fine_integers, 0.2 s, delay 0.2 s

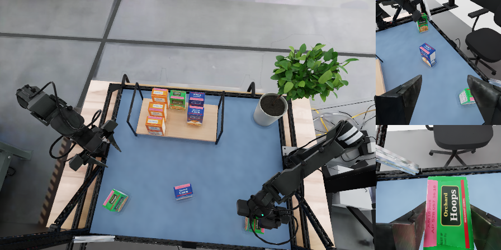R -274 -262 100, -61 4 -79, 10 99 -2, 43. L -108 282 321, -40 -68 -61, -86 51 -1, 60. Camera -269 26 1016, 39 2 -92, 7 -100 2
-27360,-26248,10025,-1332,-24770,-151,4296,-10797,28184,32124,11309,-19932,5656,5996

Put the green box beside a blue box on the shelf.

-27285,-26292,12139,-1321,-24759,-166,3663,-10795,28180,32121,11300,-19940,5639,6064
